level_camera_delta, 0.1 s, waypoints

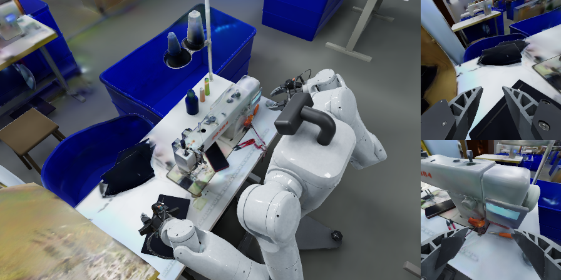R 274 934 876, -80 57 18, 23 2 97, 79. L -233 945 351, -59 58 57, 78 20 59, 34. Camera 1091, -1 82 58, 100 1 0

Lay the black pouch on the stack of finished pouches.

L503515507480511519486
